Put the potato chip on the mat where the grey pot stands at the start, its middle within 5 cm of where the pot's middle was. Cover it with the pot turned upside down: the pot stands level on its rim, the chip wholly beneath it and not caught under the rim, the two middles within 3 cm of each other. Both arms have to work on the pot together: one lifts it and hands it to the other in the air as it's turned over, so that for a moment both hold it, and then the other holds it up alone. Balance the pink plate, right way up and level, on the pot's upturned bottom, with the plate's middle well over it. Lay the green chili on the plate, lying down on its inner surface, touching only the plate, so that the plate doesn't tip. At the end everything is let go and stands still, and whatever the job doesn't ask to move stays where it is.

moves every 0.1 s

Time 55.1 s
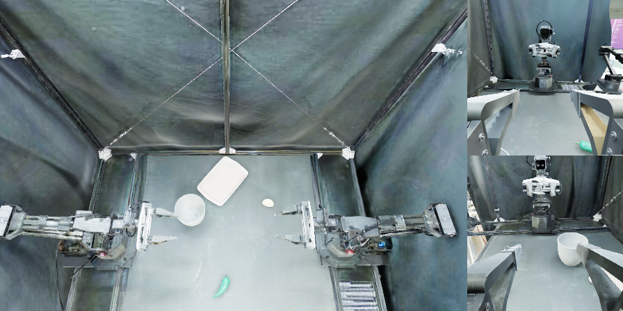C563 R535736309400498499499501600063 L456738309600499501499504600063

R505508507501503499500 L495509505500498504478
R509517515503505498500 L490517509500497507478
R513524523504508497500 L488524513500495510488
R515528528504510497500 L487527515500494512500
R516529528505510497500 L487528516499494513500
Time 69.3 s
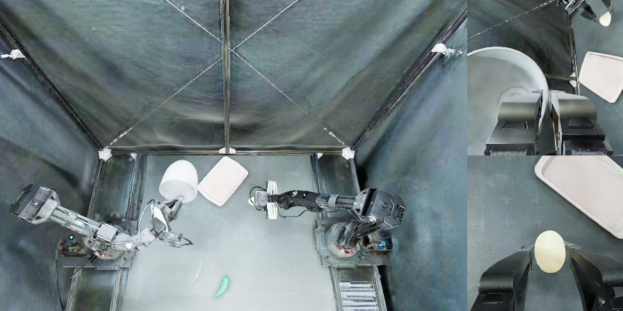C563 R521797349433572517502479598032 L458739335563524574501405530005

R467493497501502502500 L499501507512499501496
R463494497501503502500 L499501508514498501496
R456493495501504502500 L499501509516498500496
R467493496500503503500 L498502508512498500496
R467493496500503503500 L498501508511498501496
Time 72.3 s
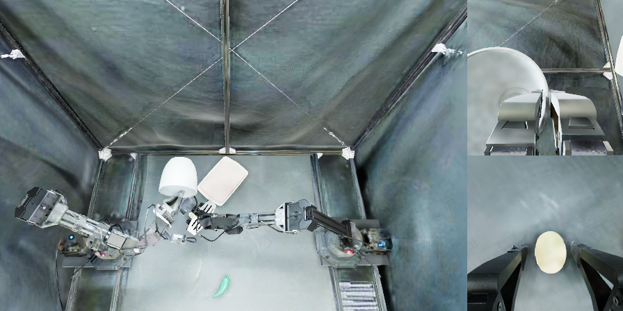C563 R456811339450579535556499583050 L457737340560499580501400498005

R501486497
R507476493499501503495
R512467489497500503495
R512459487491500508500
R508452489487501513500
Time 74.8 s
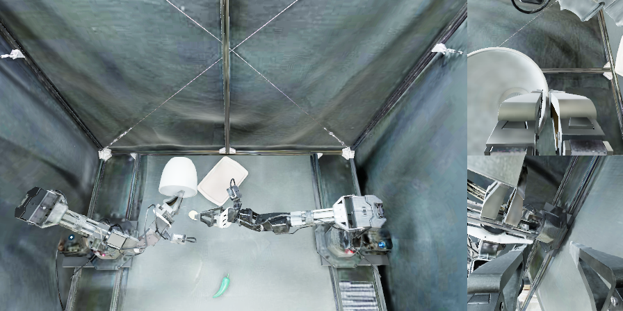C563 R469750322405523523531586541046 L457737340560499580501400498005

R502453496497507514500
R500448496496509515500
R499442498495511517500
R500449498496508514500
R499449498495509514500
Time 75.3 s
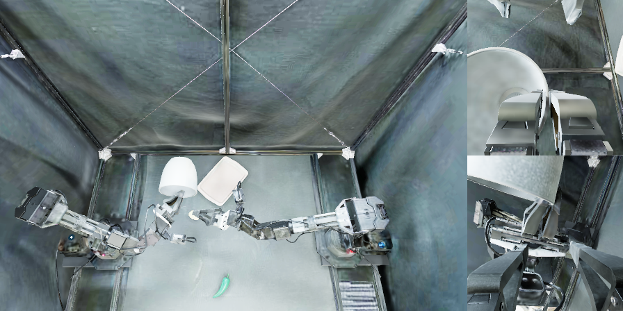C563 R468737321407510535521593530046 L457737340560499580501400498005

R498445501493512515500
R496441502491515516500
R495447501489515515500
R493453503488515513500
R493456506488515512500
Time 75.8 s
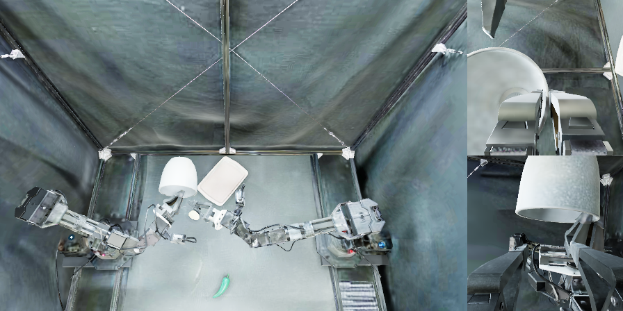C563 R465719323417501555509599511046 L457737340560499580501400498005

R490462509489512510500
R487467511490510509500
R485476513495506506500
R487481514499503504500
R489484515
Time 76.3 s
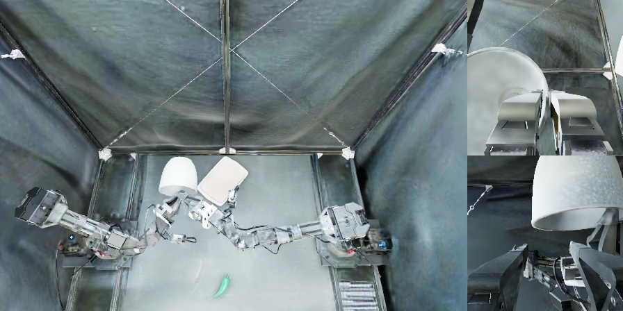C563 R459713326423503564503600499046 L457737340560499580501400498005

R492484516
R495484513
R496483510
R496484509
R496483510502500503500
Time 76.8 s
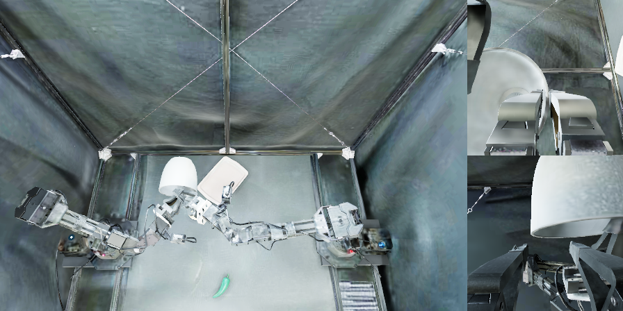C563 R455714330423503564503600499046 L457737340560499580501400498005

R497483511502500502500
R498483509
R500483507502500503500
R502483505502500503500
R503483504502500503500
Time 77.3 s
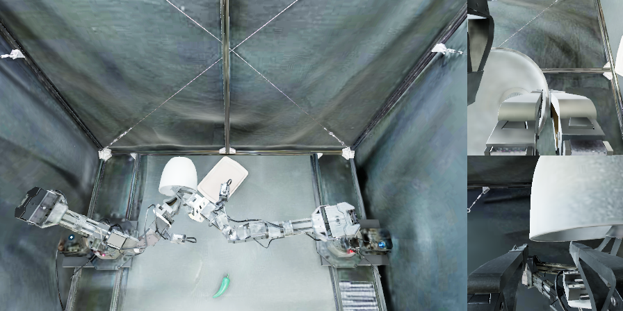C563 R453714331423503564503600499046 L457737340560499580501400498005

R503483505502501503500
R503483505502501503500
R503482504502500503500
R503482504502500503500
R503482504502500503500
R504482505502501503500
R504482505502501503500
R503482504502500503500
R503483504502500503500
R504483504502500503500
R503481507502501503500
R502479508502501503500
R501477511503501503500
R500476513503501503500
R501475514503502503500
R502476512503501502500
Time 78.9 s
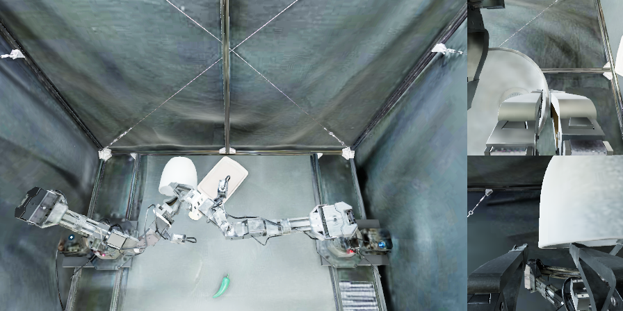C563 R452711334424502565503600500046 L457737340560499580501400498005

R502479508502501502460
R503481506502501503460
R504483505502501503468
R504483504502500503487
R504485505 L501498500
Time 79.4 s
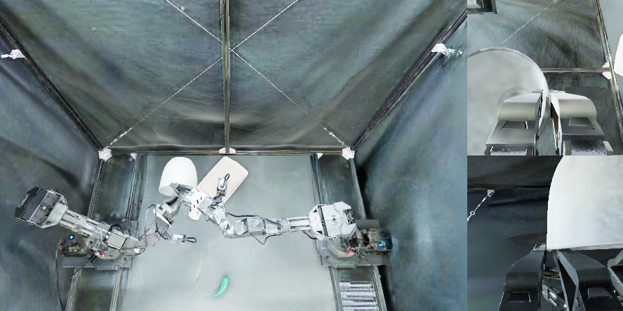C563 R452710335424502565503600501004 L457738340560500580501400499005

R504485504
R504485504
R504485504
R504485504
R504485504
R504485504 L501498500500500500527
R504486504 L501499500500500500527
R504486504 L500499500499500500520
R504487502
R504489500 L497499496
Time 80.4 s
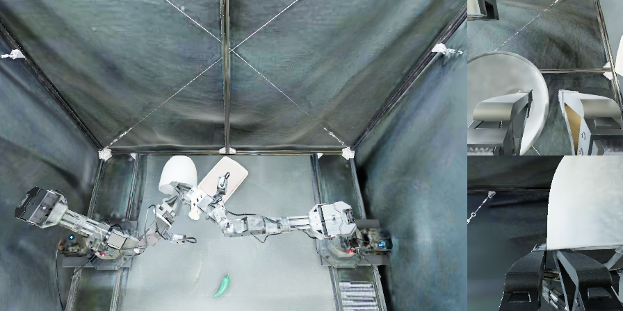C563 R452709336424501565502600501004 L458738340561499579501400498031

R503489499 L494499492
R503493499503500500497 L485499481
R502497498504500499497 L478499473
R502498498503500499497 L480501477
R501514497507500494497 L477504481497501500513
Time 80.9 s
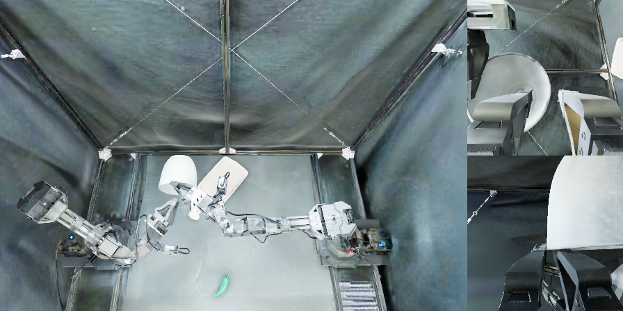C563 R452709336424500565503600504004 L452736331561499579499400499033

R499529497511500489497 L473504485494501500513
R499527496510500490497 L479504489494501500508
R498531495511499489497 L482505495491503500500
R495539493514499487497 L481506502487504499500
R495536492512499488497 L484506502488505499500
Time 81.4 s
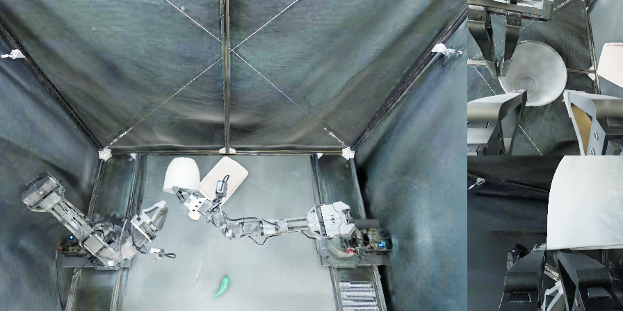C563 R451720336424500565517597519004 L444736327565507576496401512044

R495538491512498488497 L486507501486506499500
R495541489514497487497 L486508502485506499500
R496537489512498488497 L489507502487505499500
R495537489513497488497 L489508502487505499500
R495541488515497487497 L488509503484505499500
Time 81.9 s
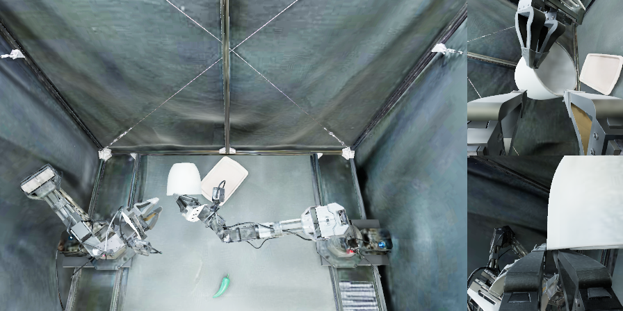C563 R450734335423501564530589535004 L438737329571519568492406534044

R496536490512497489497 L491508501488505499500
R496536489513497489497 L490509503487504500500
R496540489515496487497 L489510504484503500500
R497534490512497489497 L491509503487502501500
R497535490513496489497 L491509506487497503500
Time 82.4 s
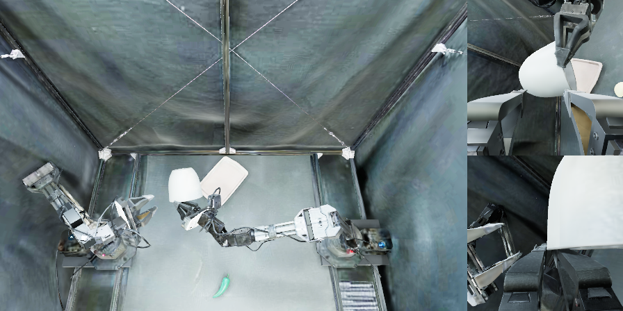C563 R448748333421501561541575552004 L433739331574530560491416553044

R497539490515495488497 L490509510486494504500
R498532491512496491497 L493506509489494503500
R498534492513496491497 L495506510491491505500
R497538492516495489497 L495507511491488508500
R499531494512496491497 L497506509494490507500
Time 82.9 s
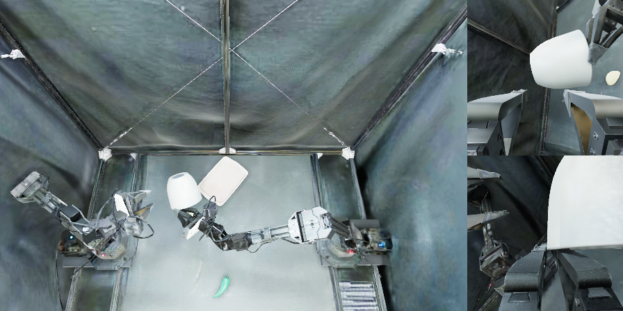C563 R446762330417501555546558568004 L429742337563544565487424564044

R499532495513496491497 L499506509494488507500
R499535495516495490497 L501508510493487509500
R499542496519493488497 L502510515492483510500
R499543498519493488497 L503511517491482510500
R500542499519493489497 L507512517490482509500
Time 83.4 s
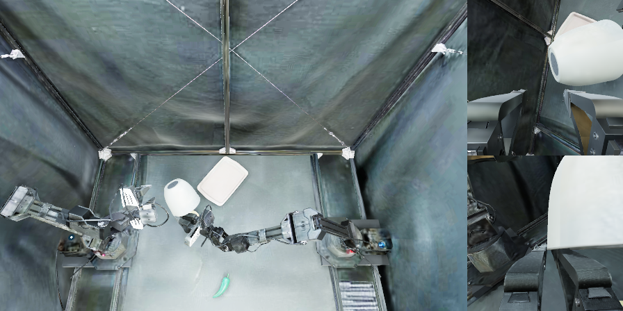C563 R445776328412501547545532584004 L429746343540558572481429568044

R500540498519492490497 L508512518489482508500
R500537498519491491497 L511514519488482507500
R501536499519491491497 L513514521487482506500
R502534500515493493497 L517516523486483504500
R503533499511495495497 L519518525485483503500
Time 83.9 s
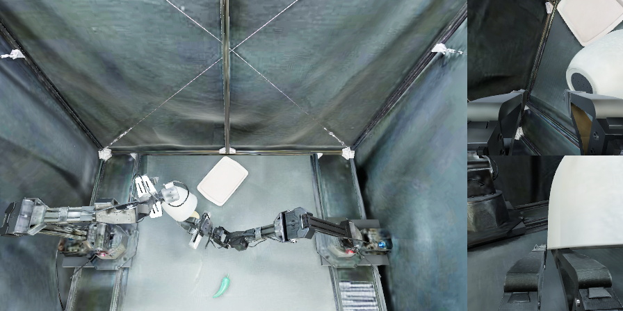C563 R444791327406501535535504594004 L433752353513573567468438572044

R503527500506498497497 L522519526484484501500
R503522500 L524520527484485499500
R503514500 L519514520488490498500
R501506500 L521514520489491497500
L525516521489491495500
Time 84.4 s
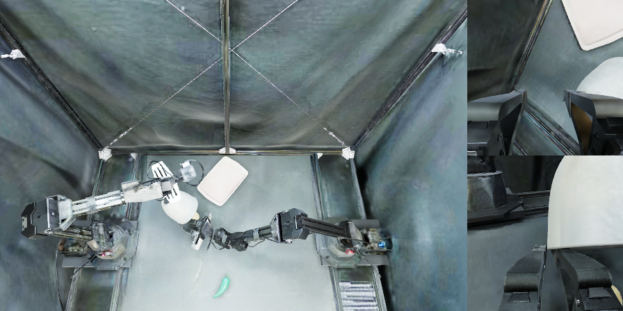C563 R445799327406503534534499594004 L441760363500584554454452575044

L525517523489491495500
L526517524489492494500
R501498500 L528518524489492493500
L530519524489492492500
L522511517492495493500
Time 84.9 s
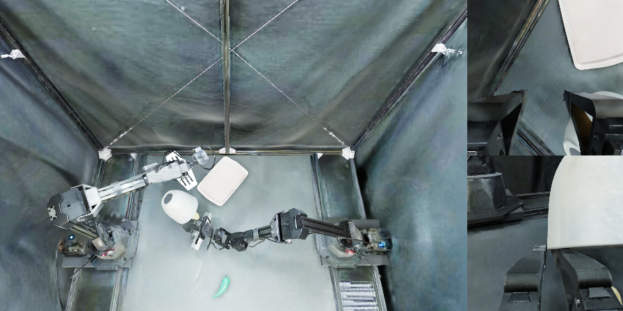C563 R445798327406502534534499594004 L451770373499592539442467575044

L522511516493496493500
L526514518492495491500
L529518522491494490500
L522511517494496492500
L522511517494496491500
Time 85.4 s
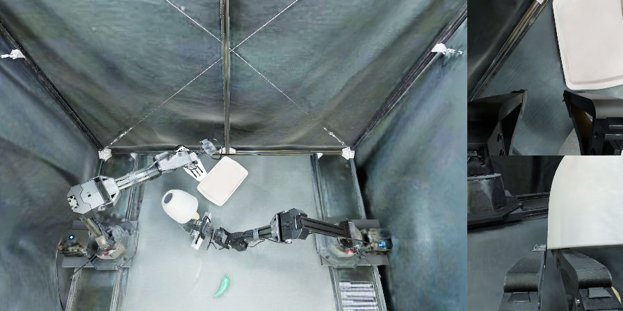C563 R445798327406501534534499594004 L460778380504596529435480573044

L526515517492496490500
L529519521491494489500
L520511516494495491500
L520513514494495490500
L523517515492495488500
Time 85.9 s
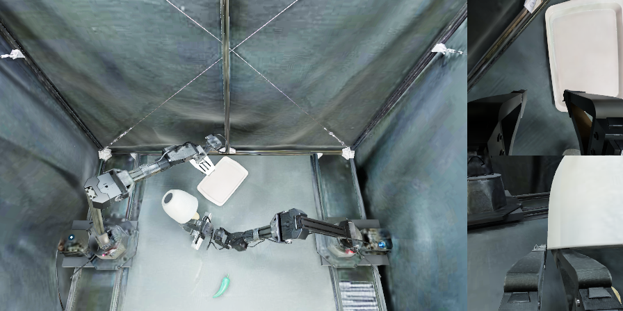C563 R445798327406501534534499594004 L468788386511598518429495570044

L525521517491494488500
L519518515492493489500
L515515511493494490500
L512511507495496491500
L510507507496496492500
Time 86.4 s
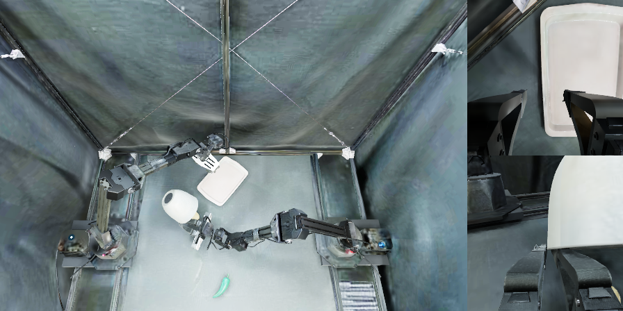C563 R445798327406502534534499594004 L473800389520598507424511564044

L508501507498497493500
L506500506499498495500
L506498506501499495500
L506499505501499495500
L505499504501499496500
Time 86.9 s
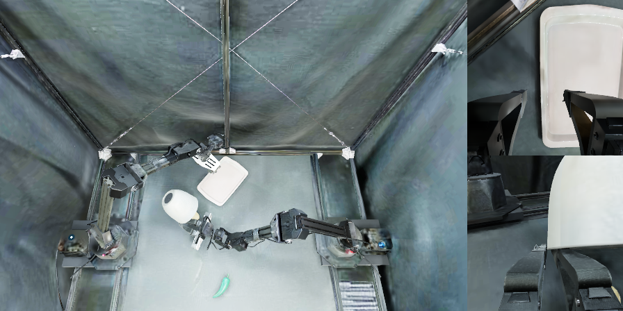C563 R445798327406502534534499594004 L475804390522597506423514562044

L503500503500499496500
L502499502500499497500
L501499502500499497500
L501497502
L501496502
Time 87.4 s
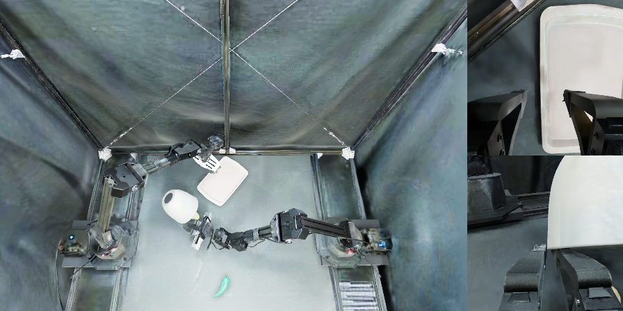C563 R445798327406502534534499594004 L475806391523597506423515562044

L501494501
L501494501
L501494501
L501494501
L501494501
L500493502
L500493502
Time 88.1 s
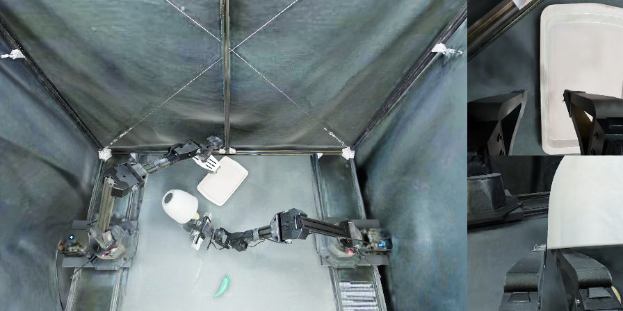C563 R445798327406502534534499594004 L475806390524597505423516561044

L501493502
L501492502
L502492501
L502492501
L502492501
L502492501
L502492501
L501493502
L501495501
L501497501
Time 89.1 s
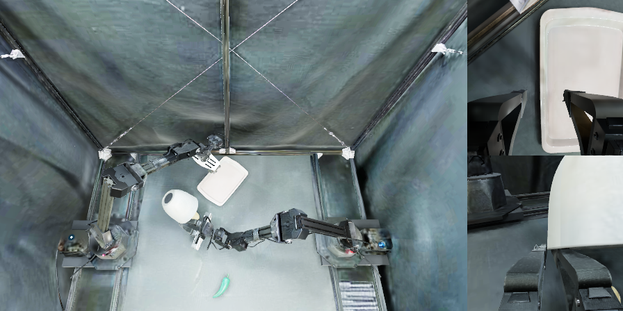C563 R445798327406502534534499594004 L475805391525597506423516561044

hold
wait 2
R500503499 L500504500
R501506499 L500509500
R502512499 L500515500
R502515498 L499522499
